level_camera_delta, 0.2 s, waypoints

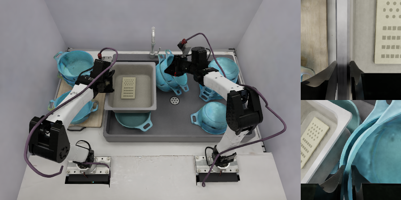R 99 785 624, -73 41 54, 68 45 58, 9. L -198 803 529, 0 77 64, 100 0 1, 17. Camera 975, 1 87 50, 100 -2 0

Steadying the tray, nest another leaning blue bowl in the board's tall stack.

R511486499500500500491 L500500500500500500483
